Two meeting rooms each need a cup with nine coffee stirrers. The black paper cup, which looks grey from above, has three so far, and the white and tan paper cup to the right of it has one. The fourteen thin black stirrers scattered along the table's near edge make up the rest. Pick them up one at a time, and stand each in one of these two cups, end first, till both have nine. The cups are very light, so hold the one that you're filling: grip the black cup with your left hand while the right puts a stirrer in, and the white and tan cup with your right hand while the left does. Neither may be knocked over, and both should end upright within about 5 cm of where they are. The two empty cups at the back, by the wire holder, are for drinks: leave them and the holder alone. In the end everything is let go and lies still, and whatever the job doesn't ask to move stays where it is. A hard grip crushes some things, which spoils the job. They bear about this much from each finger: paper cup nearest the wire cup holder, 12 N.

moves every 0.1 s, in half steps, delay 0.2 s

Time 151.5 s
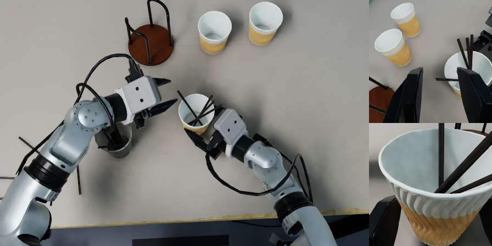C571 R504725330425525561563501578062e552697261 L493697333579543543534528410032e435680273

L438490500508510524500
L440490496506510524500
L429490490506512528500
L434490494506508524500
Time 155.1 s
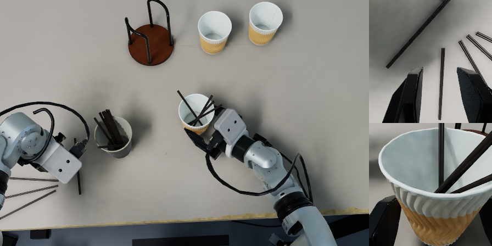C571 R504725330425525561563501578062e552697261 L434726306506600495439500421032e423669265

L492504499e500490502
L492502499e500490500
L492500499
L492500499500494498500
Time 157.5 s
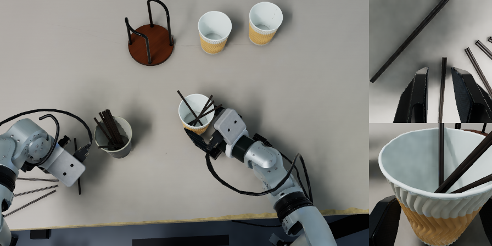C571 R504725330425525561563501578062e552697261 L433734306505600494440498420021e425672267

L496504496
L498504496
L498504496
L498504496
L498502496500500500479
L500502496500500500479
L498502494498500500492
L498502496
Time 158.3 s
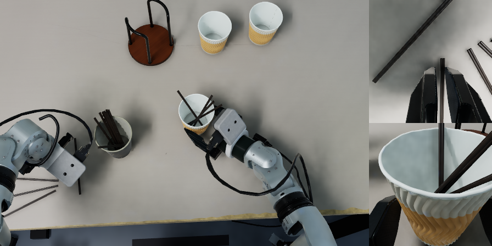C571 R504725330425525561563501578062e552697261 L434734307505600495440500420006e425672267

L498502496
hold
hold
hold
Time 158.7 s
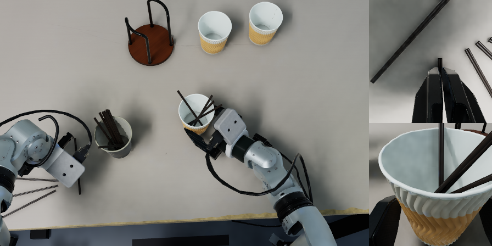C571 R504725330425525561563501578062e552697261 L434734306505600495439499420003e425671267

L500468498
L500432498
L506438504
L515462511504502496498
L513486511
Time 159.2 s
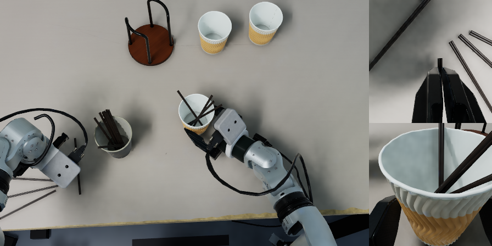C571 R504725330425525561563501578062e552697261 L431729305503600492440495420003e424669266

L509486513506500496498
L509488513506500496498
L509488511506500496498
L505490510
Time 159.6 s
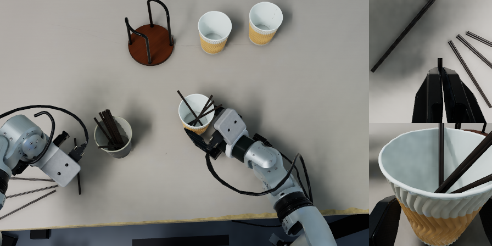C571 R504725330425525561563501578062e552697261 L432728304503600491439495421003e423668266

L504494506
L500496504
hold
hold
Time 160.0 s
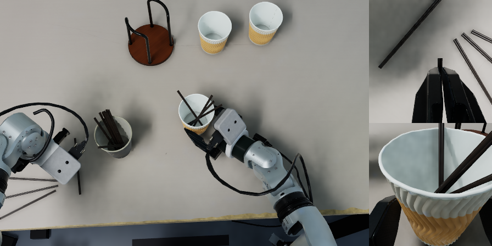C571 R504725330425525561563501578062e552697261 L433726306504600493439497421003e423668266

hold
hold
L515466519509490489498
L528434538519482479498
L541410548524476470498
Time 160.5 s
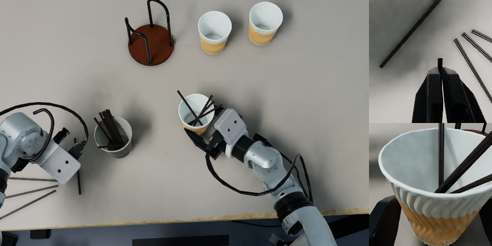C571 R504725330425525561563501578062e552697261 L433726306505600494439498421003e423667266

L547408545522476469498
L551410543520476467498
L557412542520476465498
L565418538518478461498
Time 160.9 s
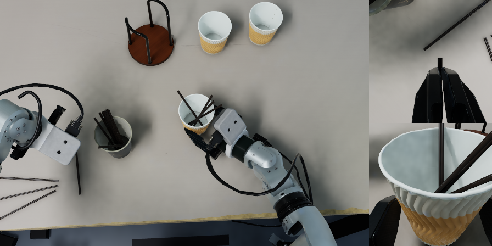C571 R504725330425525561563501578062e552697261 L440711314521597510452519415003e422663265

L571420538517480459498
L576434533513486459498
L578446529510488461498
L565462520506492470498
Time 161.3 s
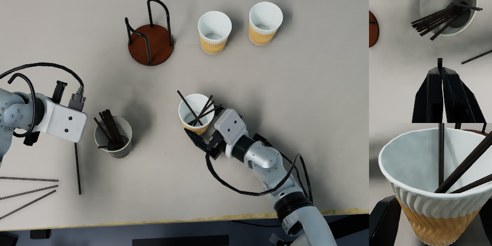C571 R504725330425525561563501578062e552697261 L450697321539589524470537412003e423660265

L565466518506492470498
L573466517504492468498
L569470516504494470498
L571472512502494468498
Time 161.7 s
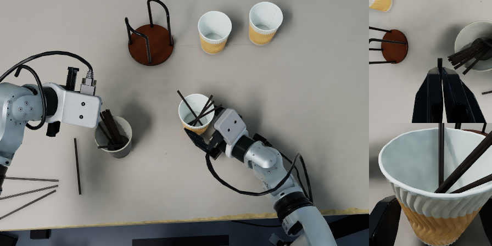C571 R504725330425525561563501578062e552697261 L462691325554579531483546413003e424661267

L575470511502494466498
L569476508500496470498
L568478506498494468498
L574476505498494464498
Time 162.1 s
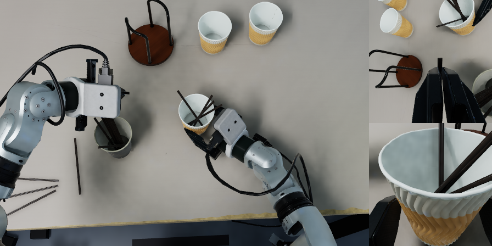C571 R504725330425525561563501578062e552697261 L474686328566567534495549413003e426662270

L566480502496496470498
L566478500496496468498
L572478497494496464498
L564482494494498470498
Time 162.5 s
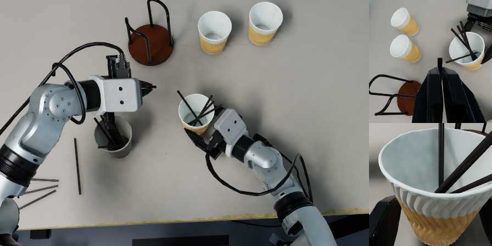C571 R504725330425525561563501578062e552697261 L486683329576554536508548412003e429665272

L562480492492496468498
L568478492492496464498
L558482490492498472498
L556484490490496471498
